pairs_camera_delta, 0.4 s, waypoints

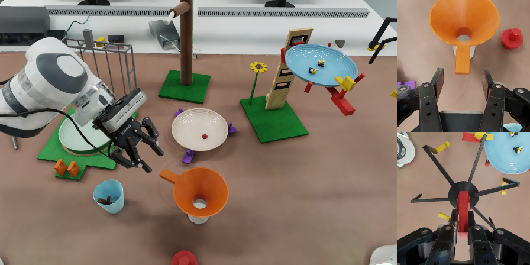R 535 -285 462, -4 65 76, -36 -72 60, 11. L -117 73 655, 61 71 34, -44 67 -60, 50. Camera 728, 3 -65 -76

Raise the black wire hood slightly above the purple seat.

R: position x=+11 y=-22 z=+12 rotation rx=+0.0 ry=+0.1 rz=-0.7 grip=-11 | L: position x=+0 y=+0 z=+0 grip=-1
